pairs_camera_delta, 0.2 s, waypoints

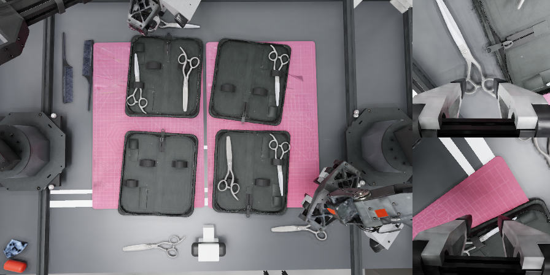R 261 127 624, -1 5 100, -57 82 -5, 33. L -130 -313 682, -3 7 100, -45 89 -8, 35. Camera 700, 0 -5 -100

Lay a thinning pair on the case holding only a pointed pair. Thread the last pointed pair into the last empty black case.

R: position x=+15 y=+66 z=+3 rotation rx=+0.5 ry=+0.3 rz=-16.5 grip=+1 | L: position x=+4 y=-5 z=-3 rotation rx=+0.8 ry=+0.9 rz=+0.2 grip=+1
